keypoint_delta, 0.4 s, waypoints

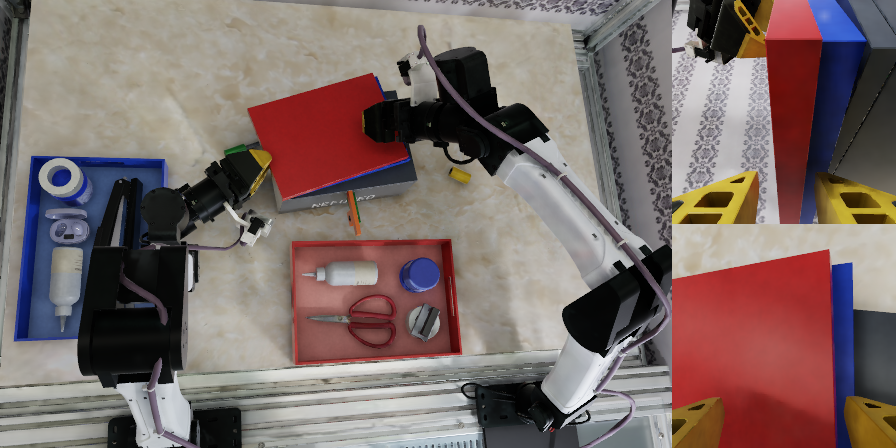R 218 726 348, -47 80 38, 87 34 36, 60. L 23 742 263, 79 -1 62, 0 100 0, 26. Camera 860, 18 96 22, 98 -19 0

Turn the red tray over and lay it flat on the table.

R485498494497499498505501501 L500500500500496500500505500
